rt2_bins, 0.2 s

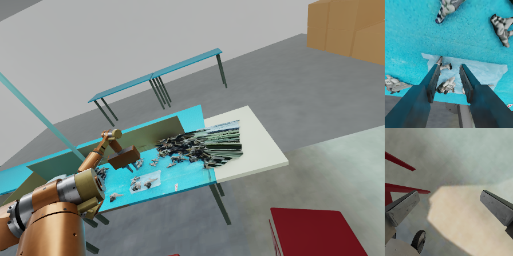R 575 -422 -230, 43 1 -90, 0 -100 -1, 84. L 444 927 70, 0 1 -100, 81 -59 -1, 25. Base. Head 43 41. Camera 286 28 698, 52 67 -54, 60 -73 -33

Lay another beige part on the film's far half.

0 128 128 128 128 128 128 1 150 131 128 128 127 192 181 128 128 128 128 128
